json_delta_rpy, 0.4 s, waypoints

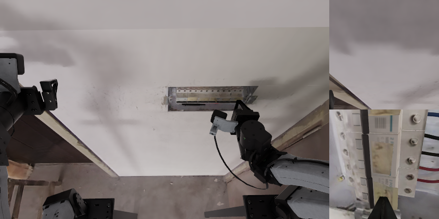R 313 -204 106, 97 -4 -26, 26 0 97, 0. L 278 355 309, 84 0 -54, 0 -100 -1, 98. Camera -23 42 790, 42 0 -91, -2 -100 -1

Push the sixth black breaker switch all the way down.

{"right": {"position": {"x": 3.1, "y": 5.8, "z": -17.1}, "rotation": {"roll": 0.1, "pitch": -0.8, "yaw": 0.2}}, "left": {"position": {"x": 0.0, "y": -0.1, "z": 0.3}, "rotation": {"roll": 0.0, "pitch": -0.1, "yaw": 0.0}}}
